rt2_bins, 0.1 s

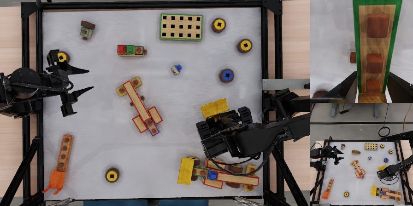R -49 -230 61, 24 8 -97, -32 95 -1, 31. L 73 188 203, 21 -77 -60, 96 26 0, 45. Camera 0 -11 858, 0 0 -100, -1 -100 0

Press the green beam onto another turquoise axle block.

0 128 128 126 128 128 128 255 128 128 128 128 128 128 110
